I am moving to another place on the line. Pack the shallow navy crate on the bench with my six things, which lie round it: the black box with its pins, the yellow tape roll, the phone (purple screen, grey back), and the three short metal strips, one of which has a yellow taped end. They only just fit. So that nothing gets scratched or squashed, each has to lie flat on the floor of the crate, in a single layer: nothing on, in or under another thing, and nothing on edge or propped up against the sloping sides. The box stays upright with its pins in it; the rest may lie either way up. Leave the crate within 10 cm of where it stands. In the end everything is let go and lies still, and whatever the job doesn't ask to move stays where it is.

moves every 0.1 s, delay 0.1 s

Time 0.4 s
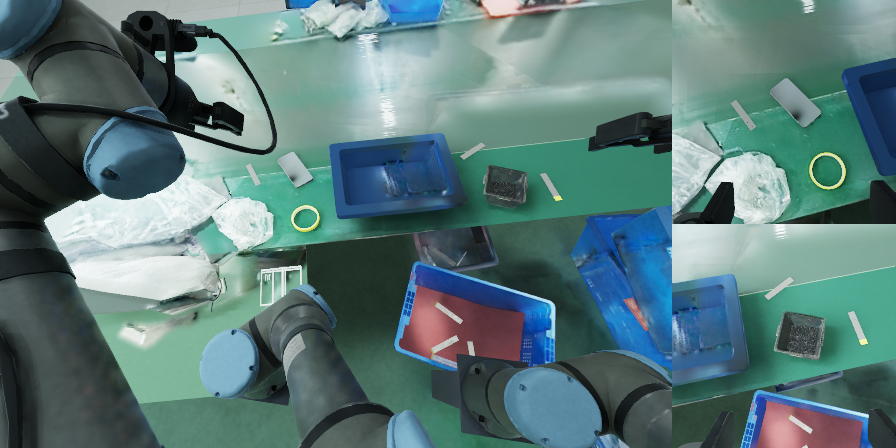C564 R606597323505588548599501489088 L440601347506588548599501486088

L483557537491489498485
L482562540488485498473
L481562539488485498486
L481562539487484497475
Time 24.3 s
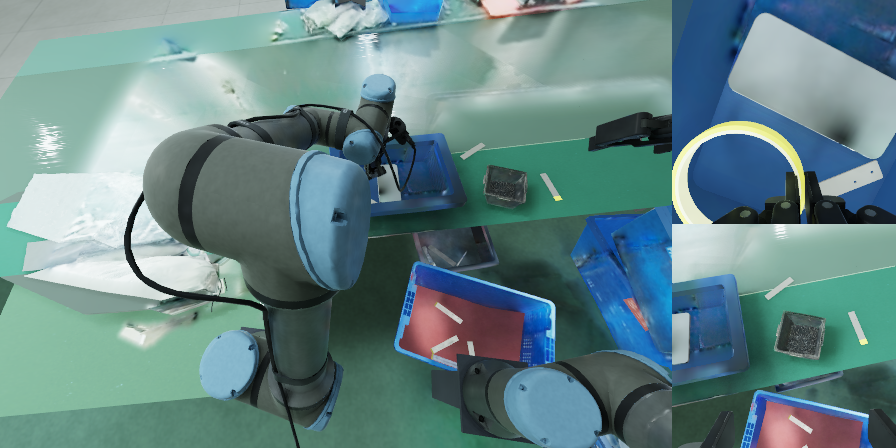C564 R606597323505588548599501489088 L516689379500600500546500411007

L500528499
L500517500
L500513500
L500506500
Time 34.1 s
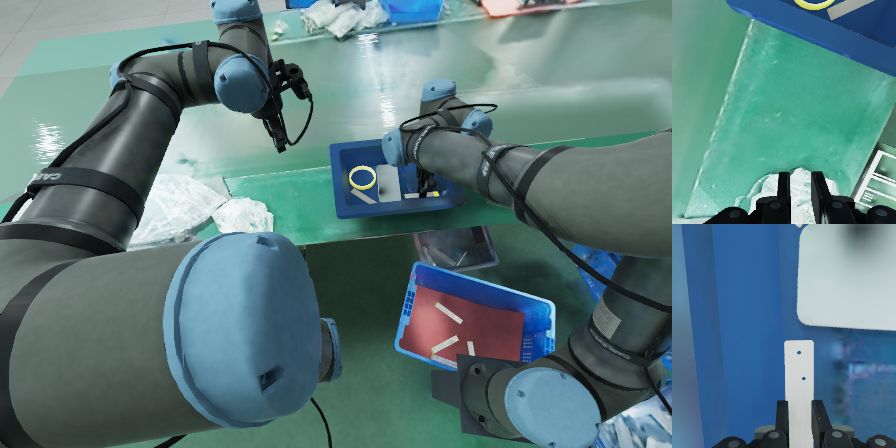C564 R556696365501596472495528596018 L457641372500600500546500411017

R500513500
R500506500
R500504500
R500501500500500499514
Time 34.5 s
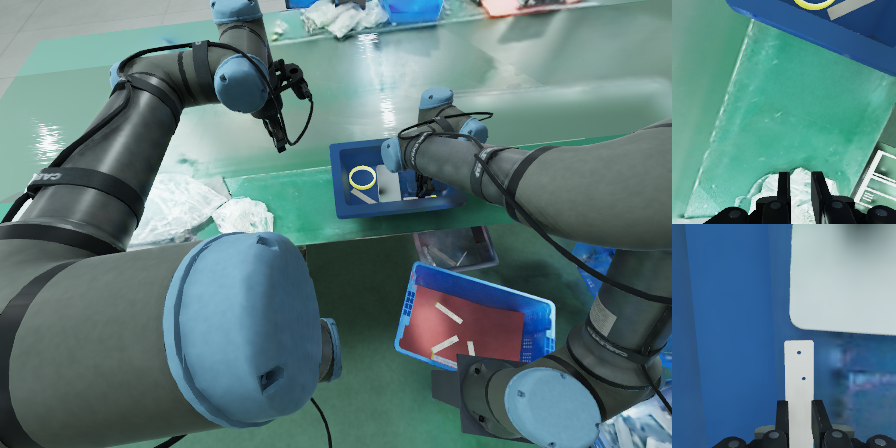C564 R556699365501596472495528596018 L457641372500600500546500411017

R500500501500500499509
R500500500500500499509
hold
hold
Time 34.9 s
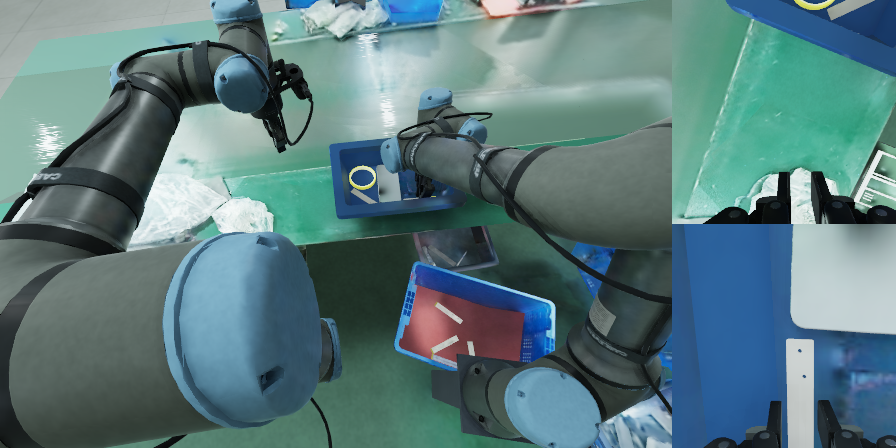C564 R556700365502596472496528596027 L457641372500600500546500411017

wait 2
R500493500
R500486500
R500467501
R499453502
R503443505
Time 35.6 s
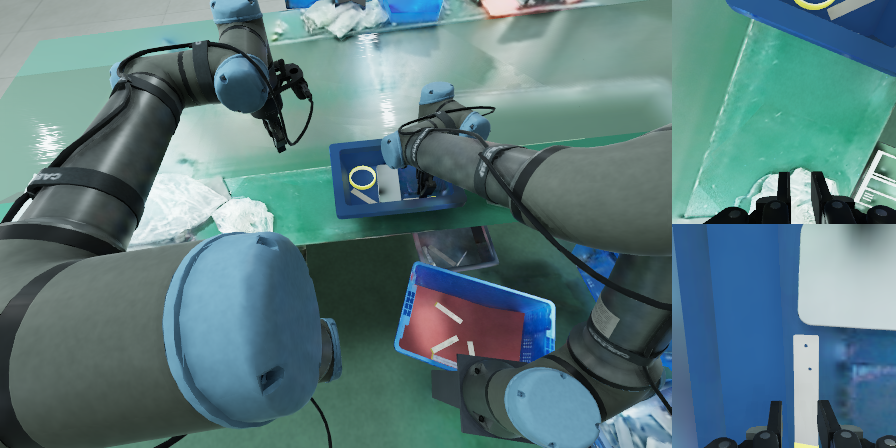C564 R556690365502596471496529596027 L457641372500600500546500411017

R508445508501499501500
R525456524503495501500
R539467536505492502500
R552483548507487502505
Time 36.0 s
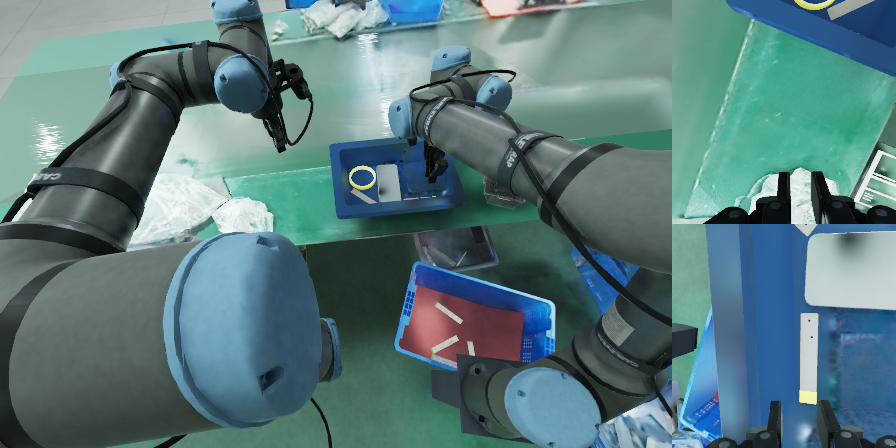C564 R561675370502596474492527596027 L457641372500600500546500411017

R555492549507485503505
R557499552508483503508
R557499552508484503500
R557503552509484503505
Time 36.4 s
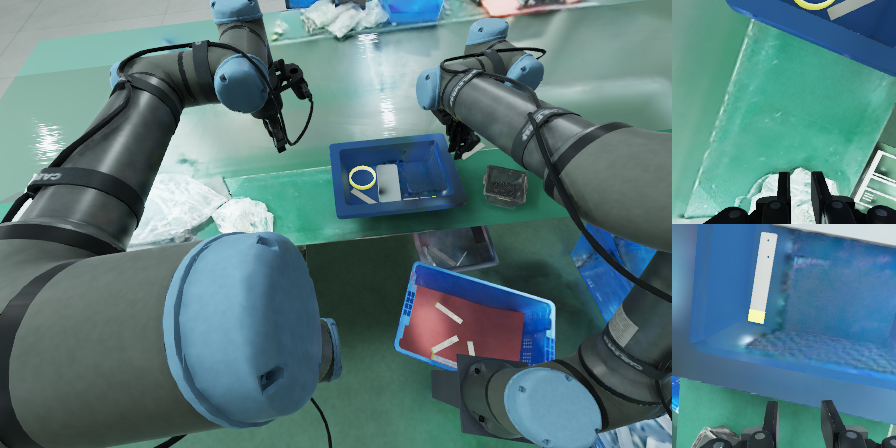C564 R580672388503599483473517595033 L457641372500600500546500411017

R557505551508484503500
R556513550508483503500
R554518549508484502500
R547532542507487502500
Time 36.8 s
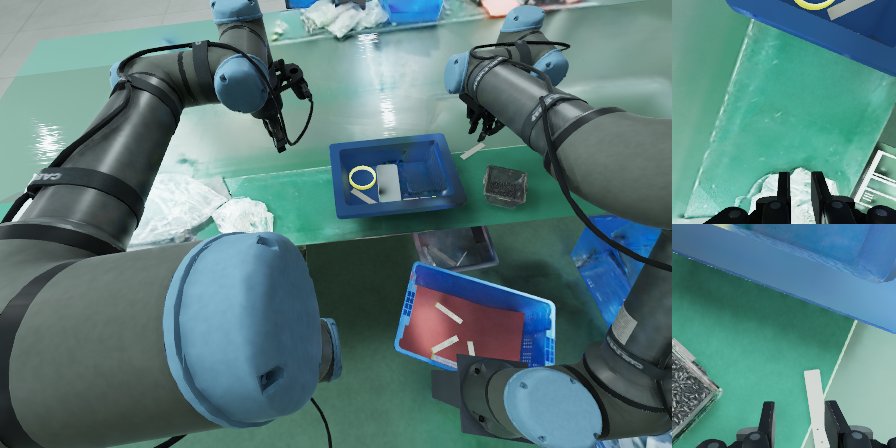C564 R601675406502600494454506588036 L457641372500600500546500411017

R540540536505491501500
R525543522502495501500
R514539513
R505528504
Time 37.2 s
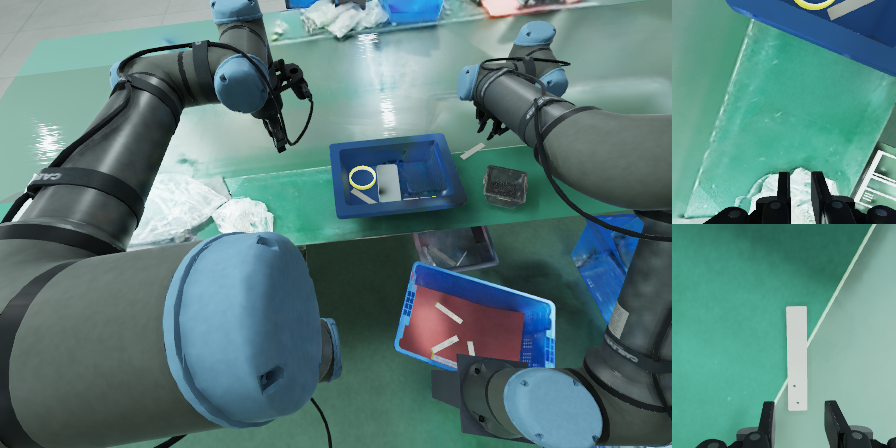C564 R613688417501600500444501583036 L457641372500600500546500411017

R503521501
R501509500
R501504500
hold
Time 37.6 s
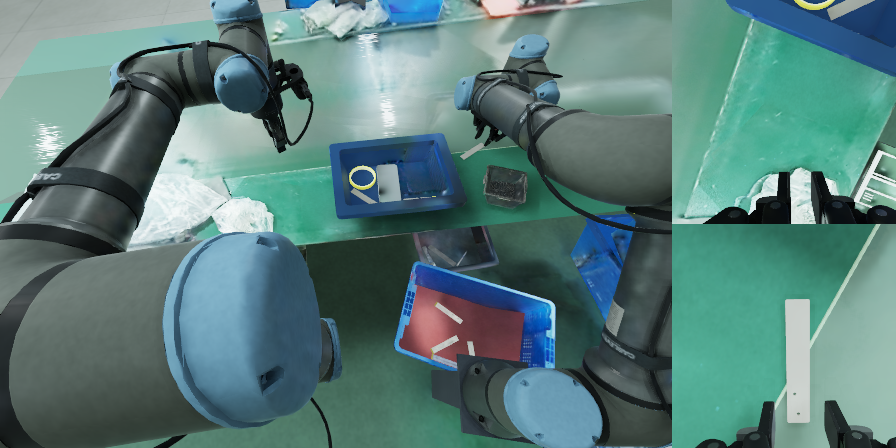C564 R614695418500600500444501583036 L457641372500600500546500411017

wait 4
R495501497
R490502493
R484510489
R482516489
R487518493
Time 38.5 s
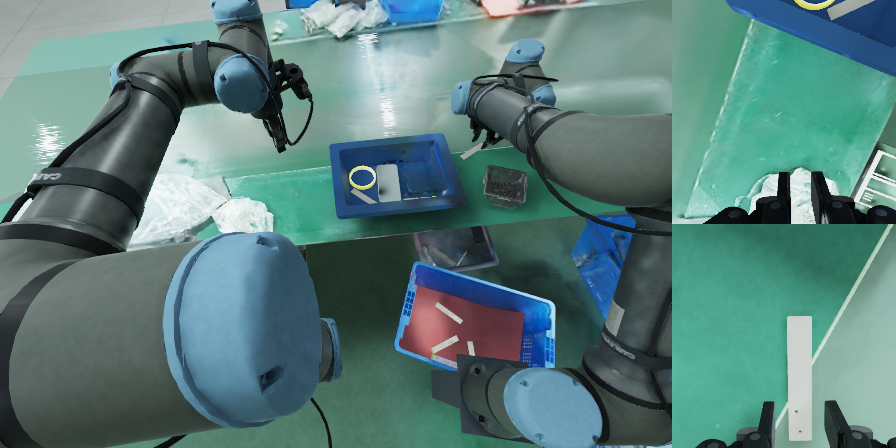C564 R611697416500600499444501583036 L457641372500600500546500411017

R494515497
R499509500
R499508499
R499503499
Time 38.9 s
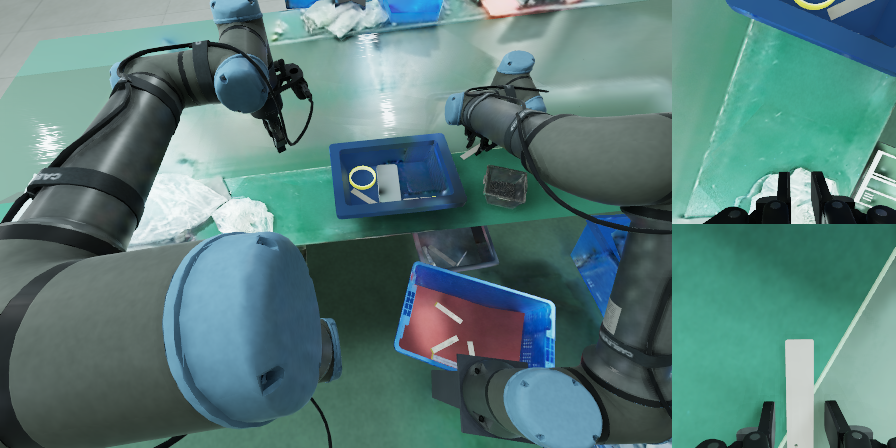C564 R609702415500600500444500583036 L457641372500600500546500411017

R499502499
hold
hold
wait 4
R500500500501500500464
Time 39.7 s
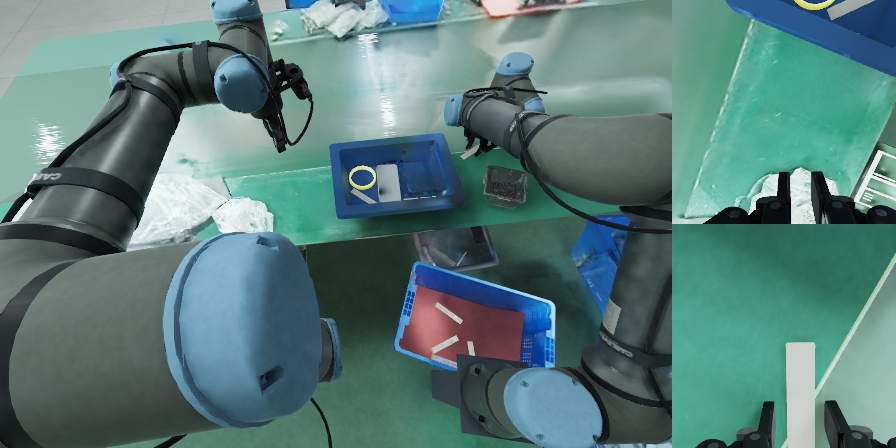C564 R609703414500600500444501583036 L457641372500600500546500411017

R500500500501501500464
R500500500500501500465
R500498501500501500482
R501498501500500500482
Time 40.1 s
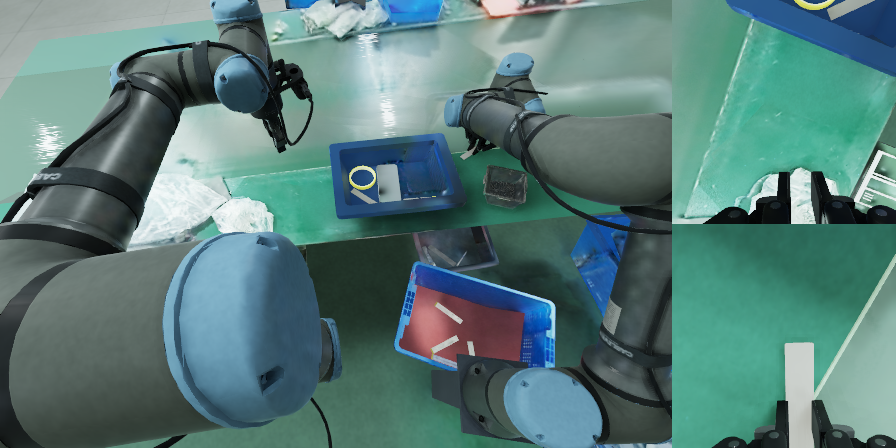C564 R608703414500600500445500584018 L457641372500600500546500411017

R501498501500500500482
hold
hold
hold
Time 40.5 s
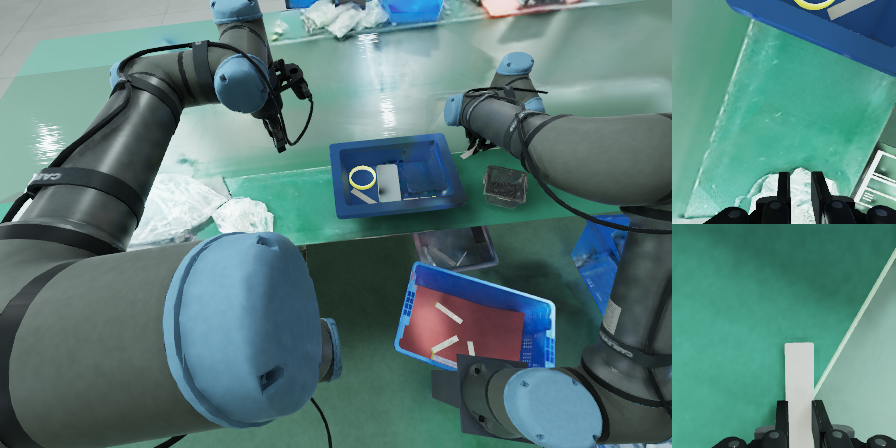C564 R608703414500600500445500583018 L457641372500600500546500411017

hold
R500494500
R500489500
R500472500
R500459501
R492443495500504500490
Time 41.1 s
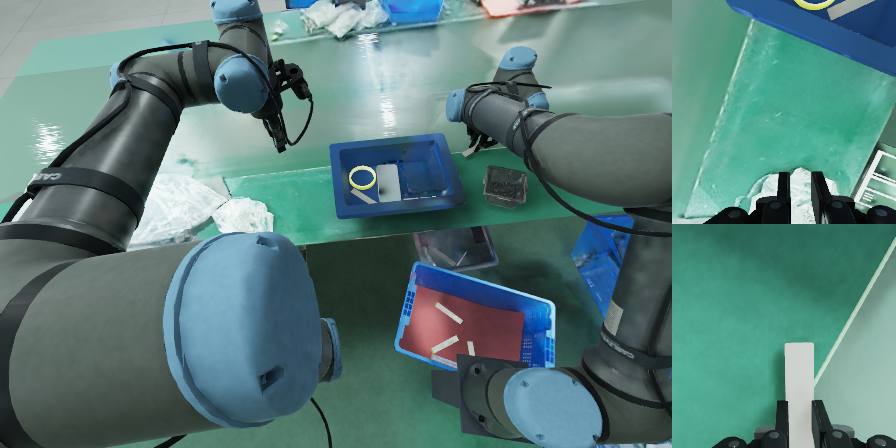C564 R609697414500600500445500584018 L457641372500600500546500411017

R484438488500508500490
R467443475499513500490
R457454467499514499490
R447473457498516499490
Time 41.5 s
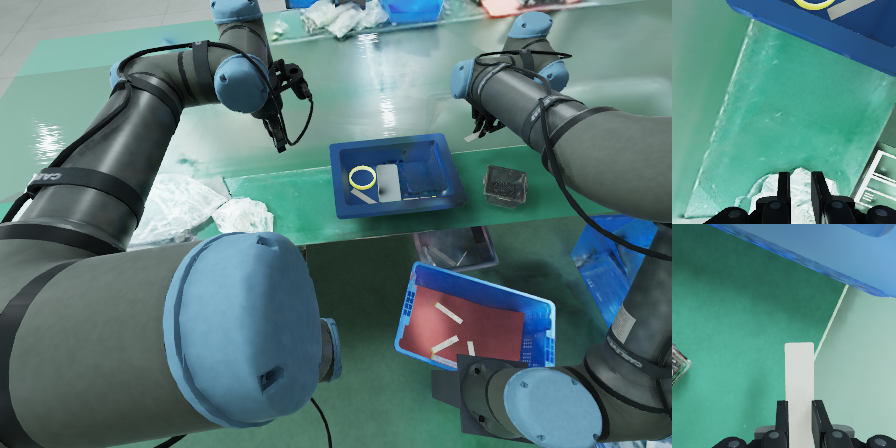C564 R599675407500600498457501590018 L457641372500600500546500411017

R445482455499516499490
R443493453499516500490
R442496454499516500490
R442500454498516500490
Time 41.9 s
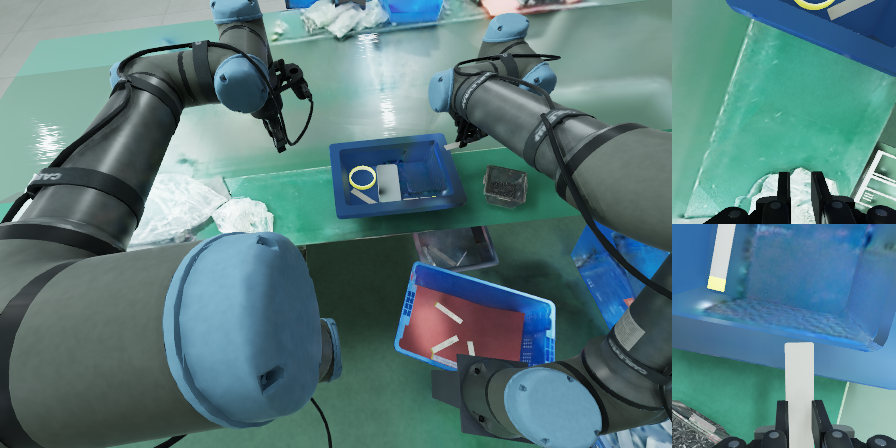C564 R581671393501600497473503596018 L457641372500600500546500411017

R443502454498516499490
R448511458499513499490
R453520461500510500490
R469529475500505500490
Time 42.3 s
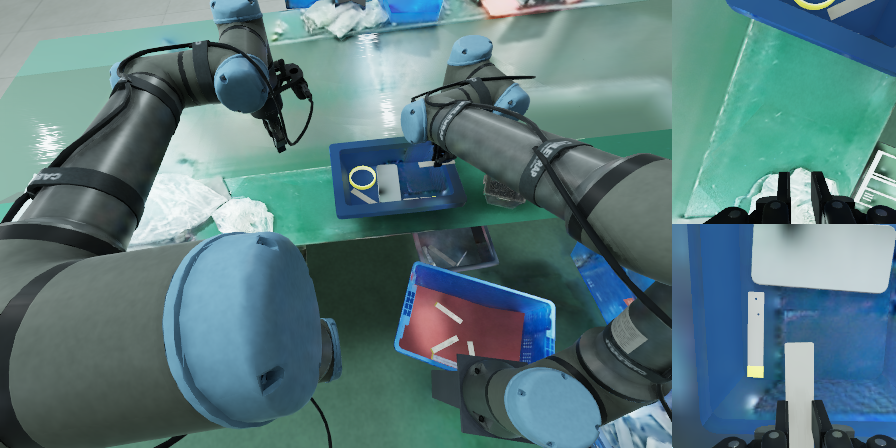C564 R560674375501600495493505600018 L457641372500600500546500411017

R481532484
R494526495
R497520497
R500509500
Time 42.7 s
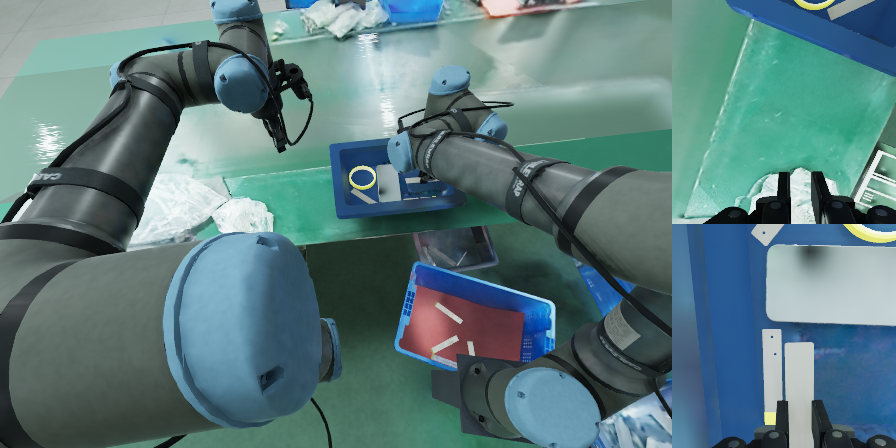C564 R555683372500600495495505600018 L457641372500600500546500411017

R500505500
hold
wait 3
R500506499
R500511499499501500490
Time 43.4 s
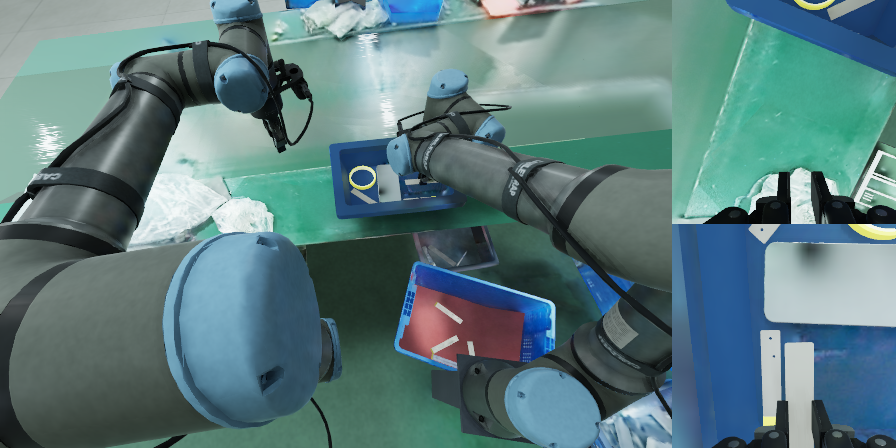C564 R555685372501600495495505600018 L457641372500600500546500411017

R500524498
R500533499498501500490
R500534499
R500527500
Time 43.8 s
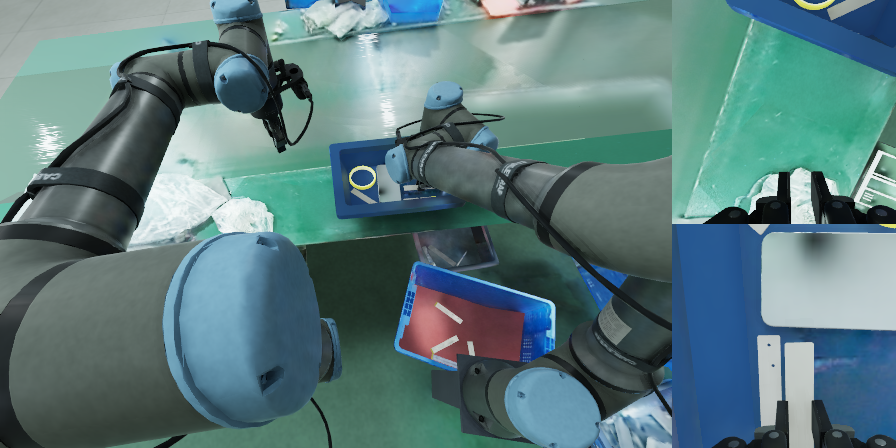C564 R555695371501600493496507600018 L457641372500600500546500411017

R500517499
R500512499
R500506500
R500504500
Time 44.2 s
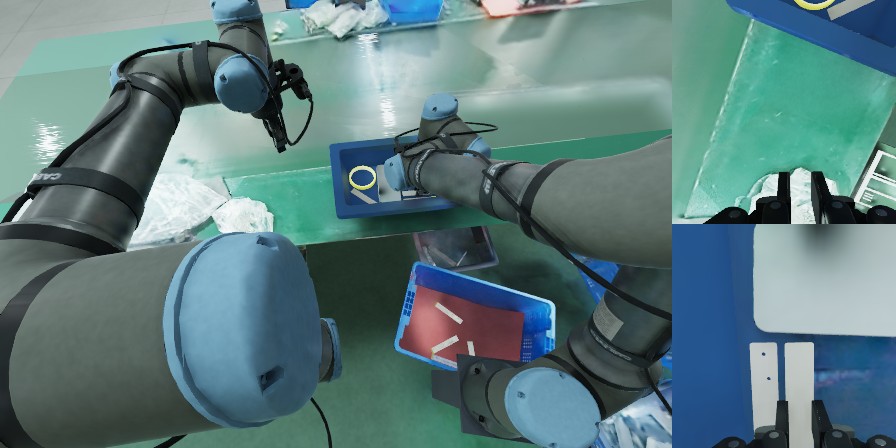C564 R555700371501600493496507600018 L457641372500600500546500411017

R500501500499500500514
R500500500500500500508
R500500500500500500508
hold
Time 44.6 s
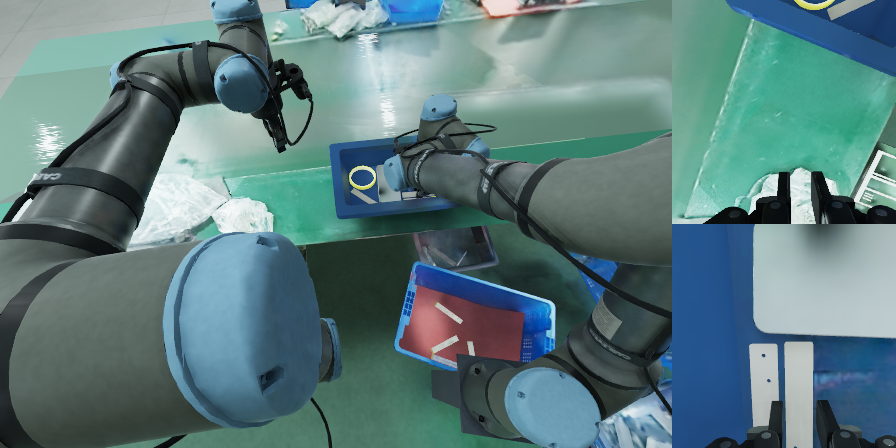C564 R555700371501600492496508600026 L457641372500600500546500411017

hold
hold
hold
R500492500
R500486500
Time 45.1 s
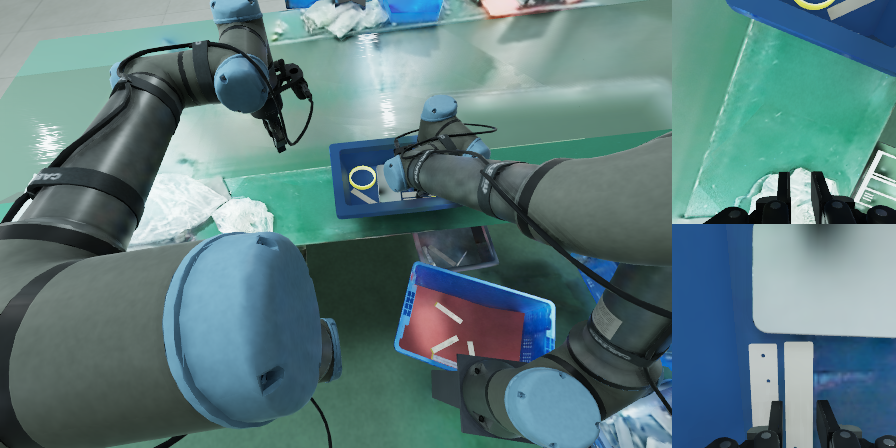C564 R555700371501600493496507600026 L457641372500600500546500411017

R500467500
R500454501
R504444501
R508445500500498500500
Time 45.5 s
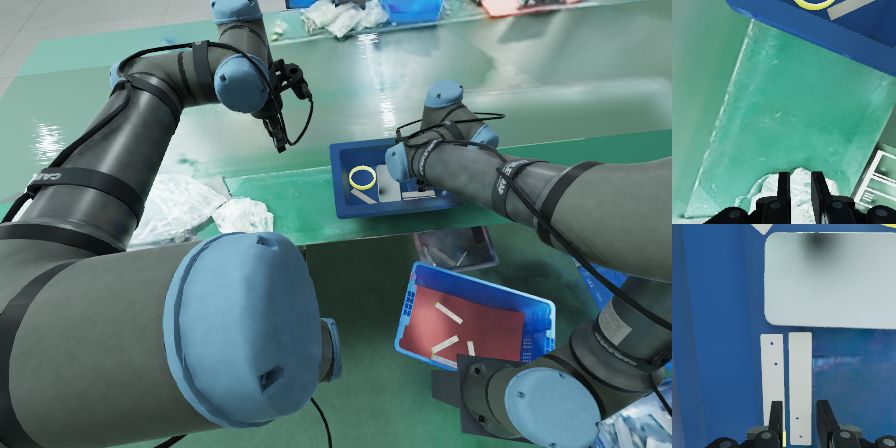C564 R555688371501600493496507600026 L457641372500600500546500411017

R530455499501488501500
R549465497502479501500
R568482495502469502506
R572491494502464502506
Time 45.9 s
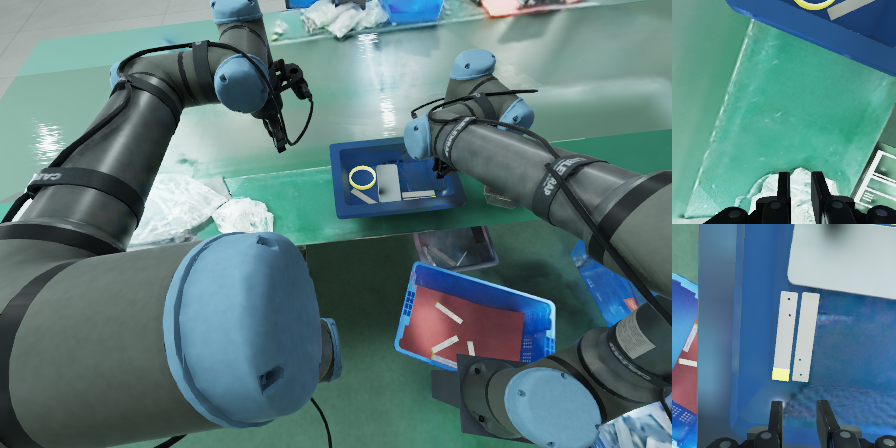C564 R570672370501600495474505596026 L457641372500600500546500411017

R576498494503460503509
R576499495504460503500
R575501494503461502500
R575502494503461502500
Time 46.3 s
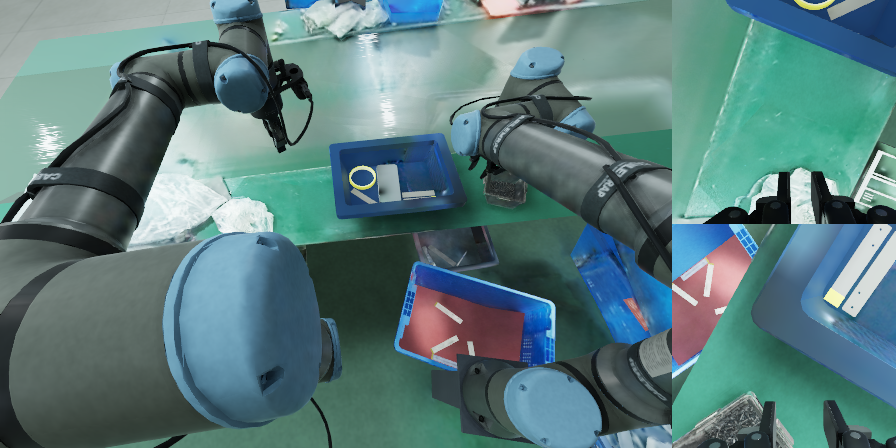C564 R597672368499600499430500572035 L457641372500600500546500411017

R570504494503464502500
R567506494503467503500
R553510495501478502500
R544512496500487501500
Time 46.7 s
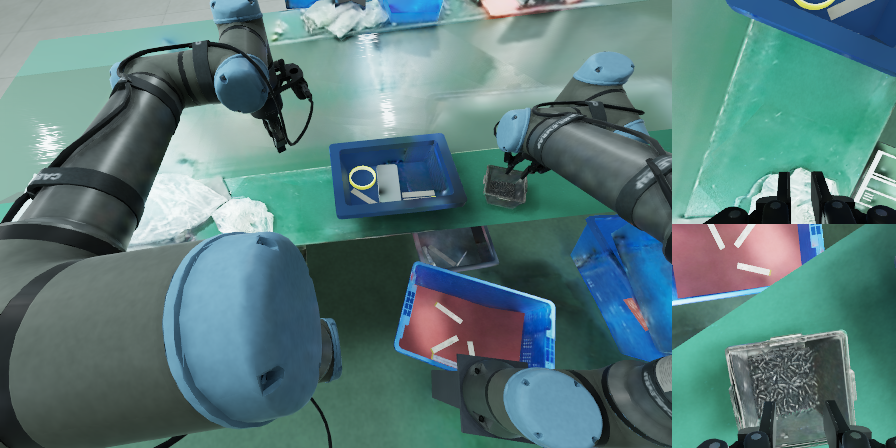C564 R619673366497600501409497541035 L457641372500600500546500411017

R525512499500496500500
R515511500
R504507500
R502504499
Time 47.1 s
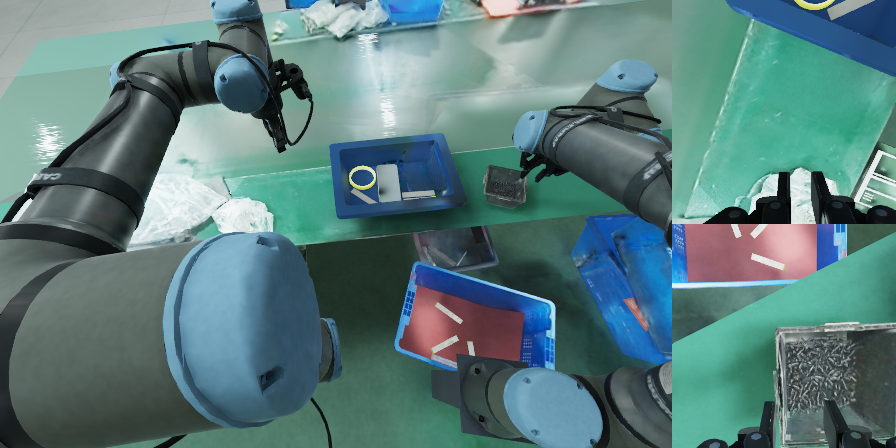C564 R628677365497600502406496534035 L457641372500600500546500411017

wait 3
R504505499
R507508498
R508522498
R504532498
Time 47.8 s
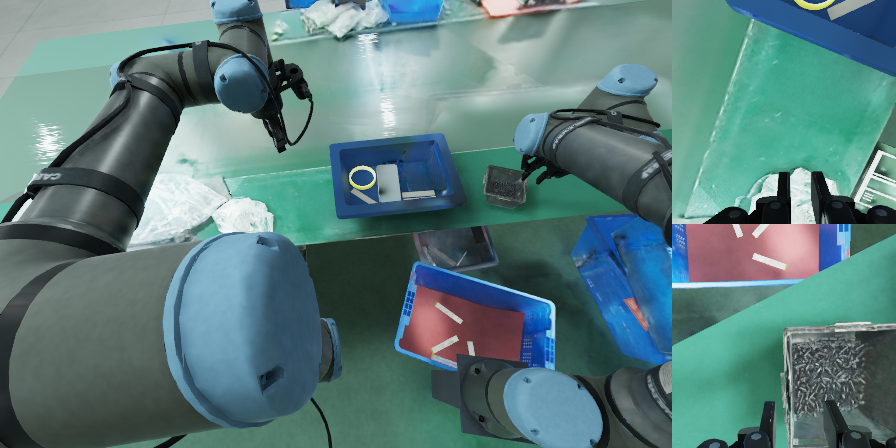C564 R630679365497600501406496534035 L457641372500600500546500411017

R501536499
R500530500
R500520500
R500514500
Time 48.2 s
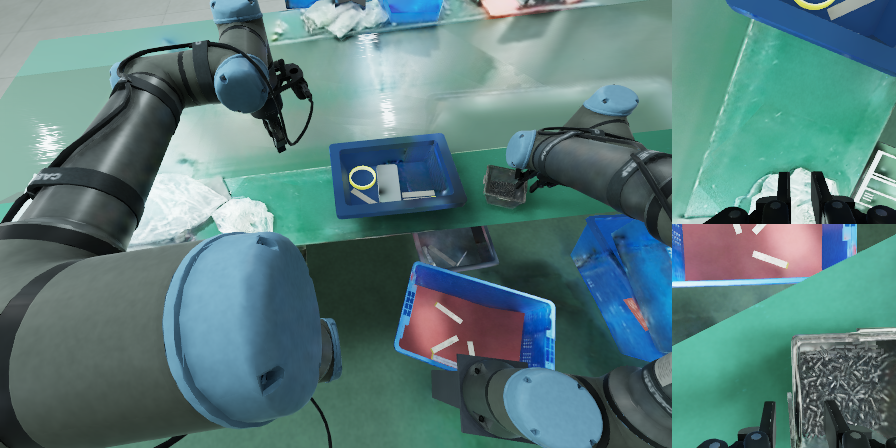C564 R630691365497600501406496534035 L457641372500600500546500411017

R500507499500499500483
R500504500500499500483
R500502499500500500466
R500501500500501500481
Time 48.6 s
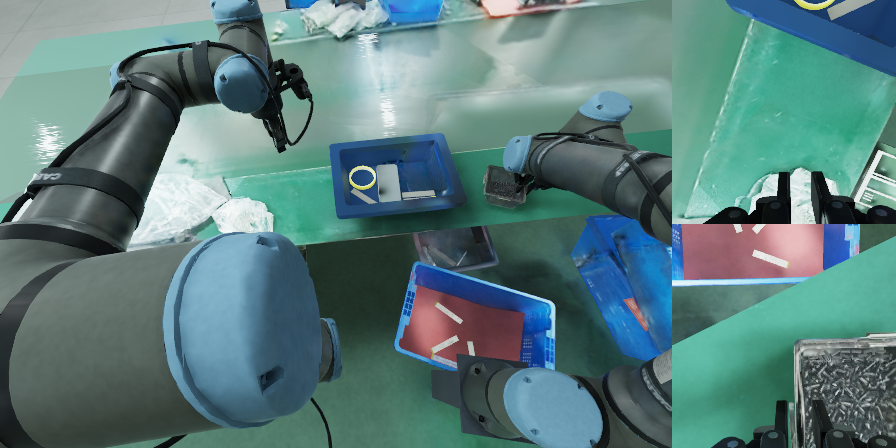C564 R630693365497600501406496534018 L457641372500600500546500411017

R500501500500501500483
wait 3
R500494500
R500487500
R499468501500502500498
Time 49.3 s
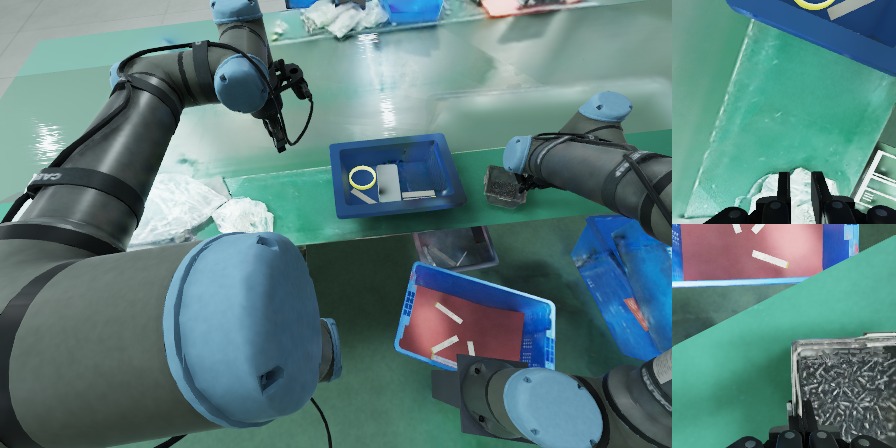C564 R630692364497600501406496534003 L457641372500600500546500411017

R498452502501504500498
R487443505501515500498
R478445507501525500498
R468457510500535500498
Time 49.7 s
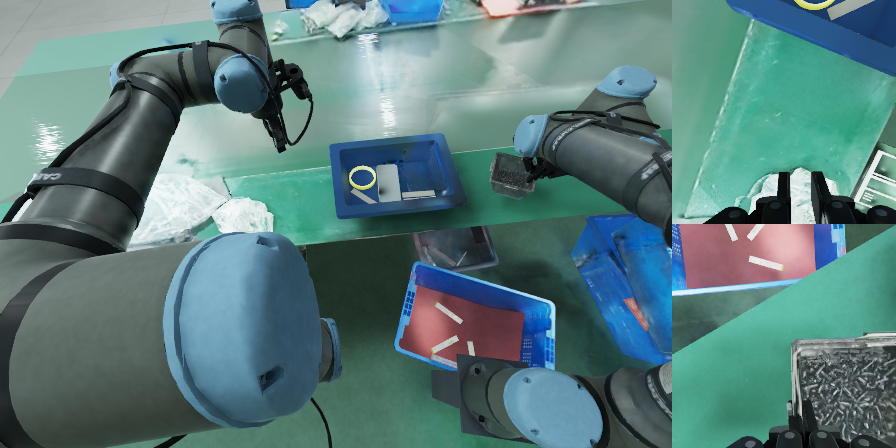C564 R626674365497600502413496549003 L457641372500600500546500411017

R466468511500537500498
R463479511500538500498
R463482511501538500498
R462486511501538500498
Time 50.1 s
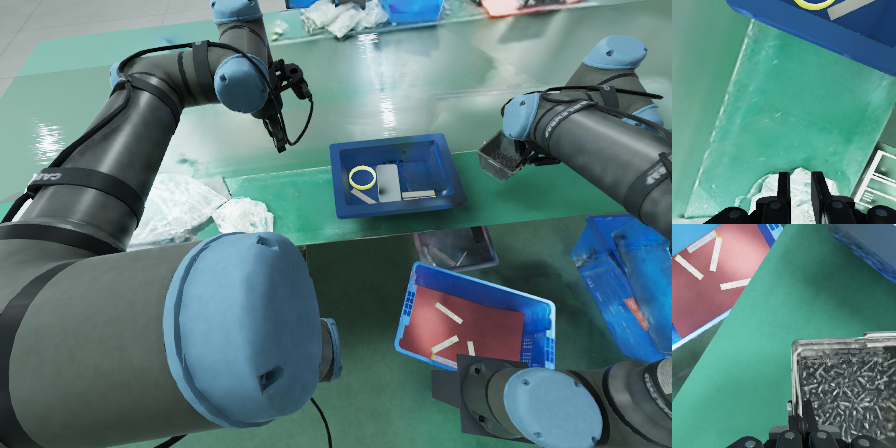C564 R614665369498600503445496584003 L457641372500600500546500411017

R461488512501538500498
R460491512500538500498
R459492512500539500498
R460495512500539500498
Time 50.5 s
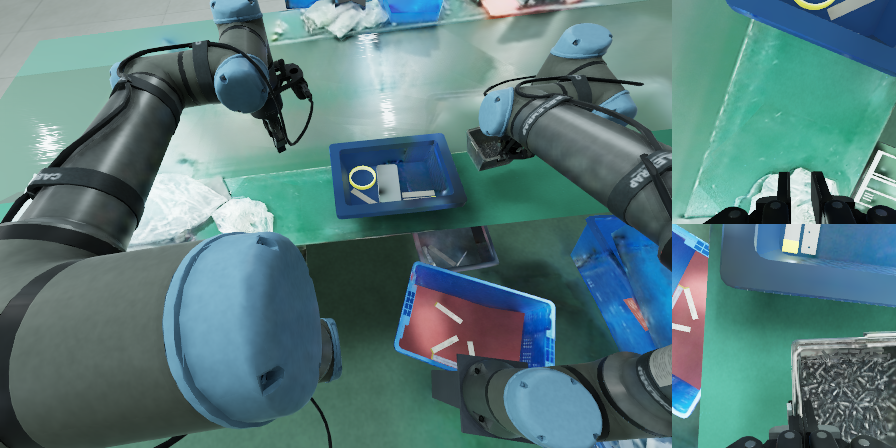C564 R601662372499600504484496599003 L457641372500600500546500411017

R459497512500538500498
R460498511500538500498
R459498511500538500498
R460499512501538499498
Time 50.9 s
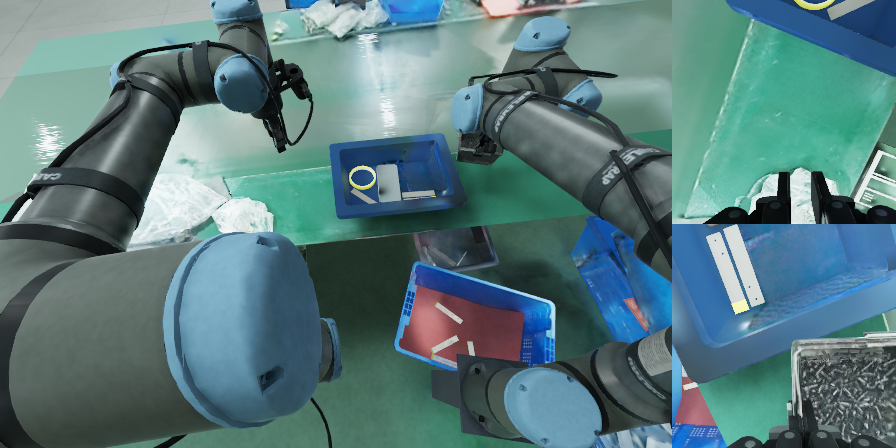C564 R585661377501600503539497592003 L457641372500600500546500411017

R459499512501538500498
R459499512500538500498
R459499511500538500498
R459500512500538500498
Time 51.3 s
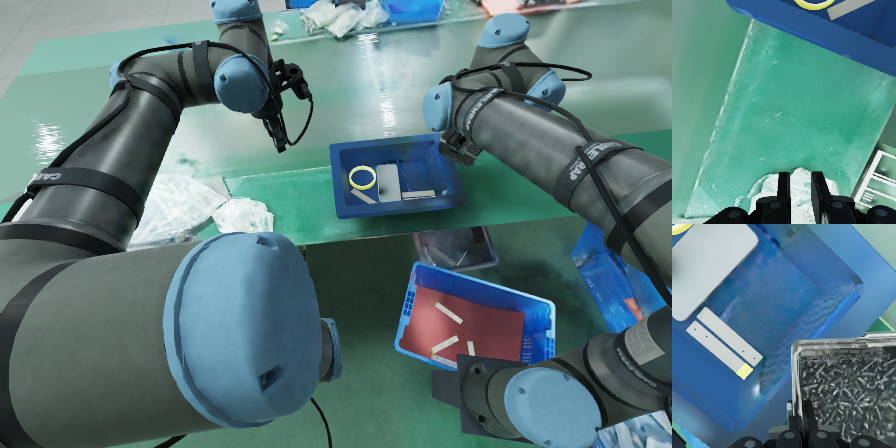C564 R572661381503600503573496568003 L457641372500600500546500411017

R459500511500538500498
R455502513500538500498
R450505513500537500498
R453512513500528500498
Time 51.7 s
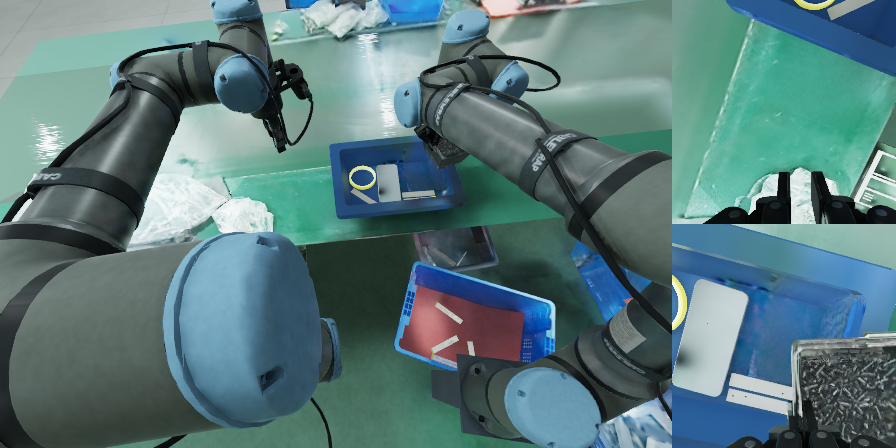C564 R554662386504600501598496521003 L457641372500600500546500411017

R459518511500519500498
R475519507500508500498
R486516504501504500498
R497508501
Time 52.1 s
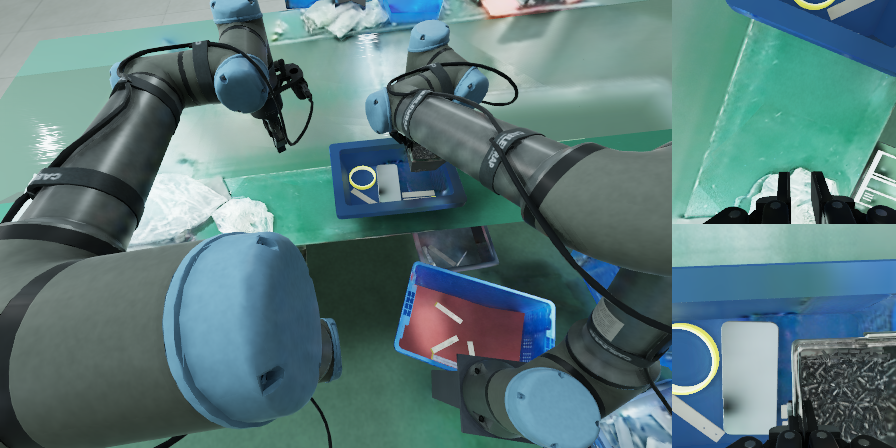C564 R544668388504600500600496504003 L457641372500600500546500411017

R499504500
hold
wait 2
R500507500
R500515500
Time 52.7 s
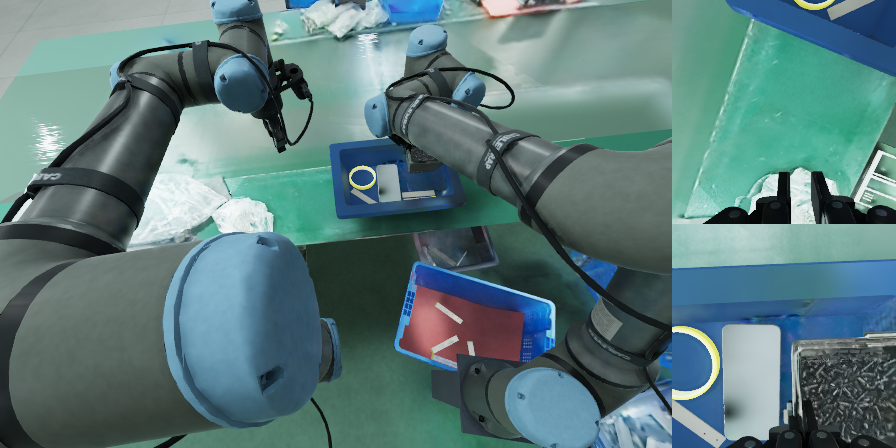C564 R544670388504600501600496504003 L457641372500600500546500411017

R500532500
R500544500
R500545500
R500538500
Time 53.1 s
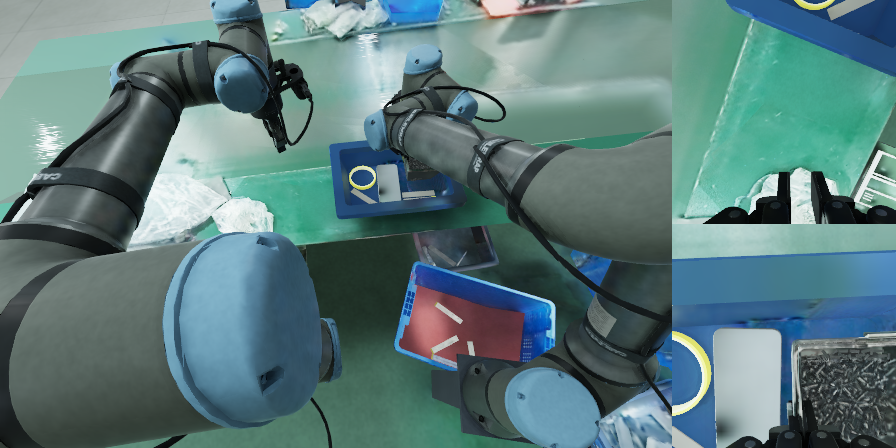C564 R544683388504600501600496504003 L457641372500600500546500411017

R500524500
R500517499
R500507500
R500505500
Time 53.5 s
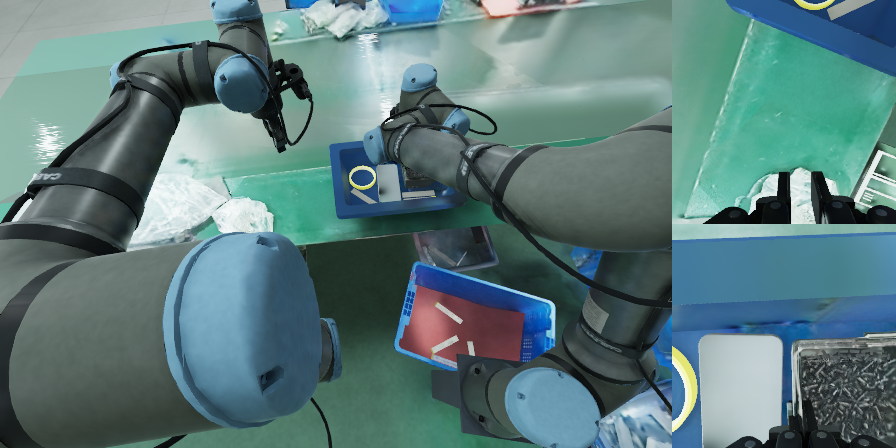C564 R544690388504600501600496504003 L457641372500600500546500411017

R500502500499501500522
R499501500500501501522
R499500500500501501522
R499500501500500500509
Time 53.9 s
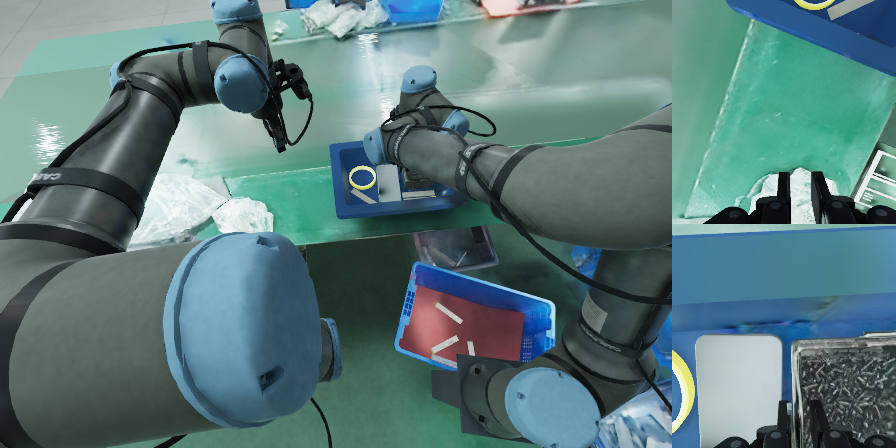C564 R544691388504600500600496503021 L457641372500600500546500411017

R500498501
hold
hold
hold
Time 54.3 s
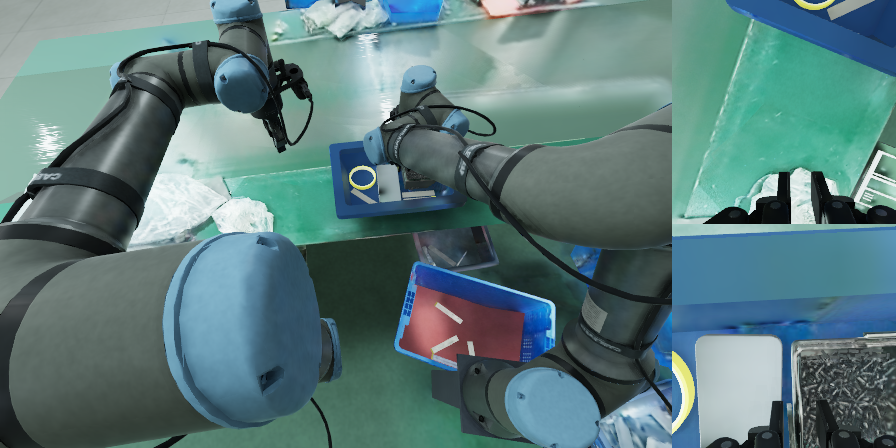C564 R544691388504600500600496503025 L457641372500600500546500411017

R499492500
R500485500
R499464498
R498449497
R492432491501500501500
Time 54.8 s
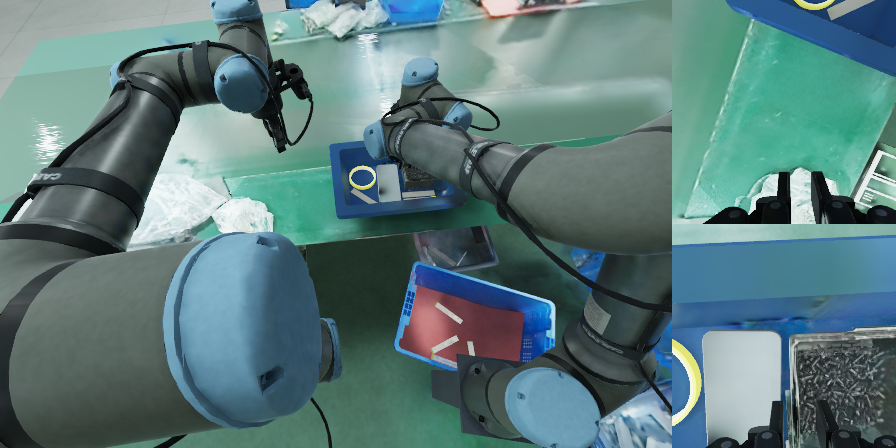C564 R544683388505600500600495503025 L457641372500600500546500411017

R487427486500500502500
R482427480500500503500
R481431479500500503500
R483443481
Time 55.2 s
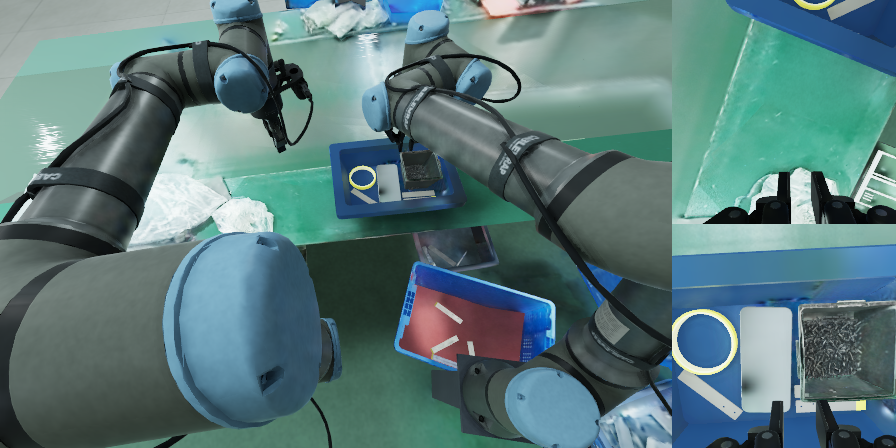C564 R538655382502600500600498503025 L457641372500600500546500411017

R486452485500500502500
R491469490
R494479493
R497491497
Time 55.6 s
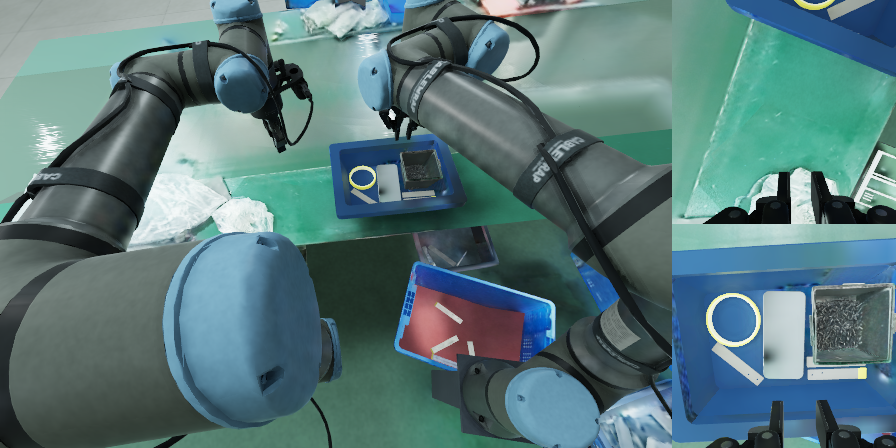C564 R535643378500600499600500503025 L457641372500600500546500411017

R498495498
R499498499
hold
hold
